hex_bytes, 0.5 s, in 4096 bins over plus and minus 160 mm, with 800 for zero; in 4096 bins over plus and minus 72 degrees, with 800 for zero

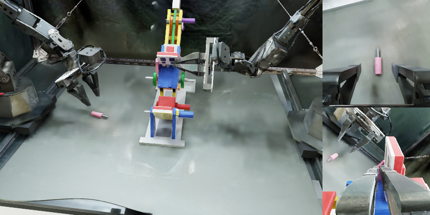R 44 395 808, -99 0 12, 8 -71 70, 0. L -214 520 822, 49 85 -18, -38 3 -92, 49. Camera 587, 0 56 83, 100 0 0

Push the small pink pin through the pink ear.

800800800800800800FFF7AF80C8807F67F9803471
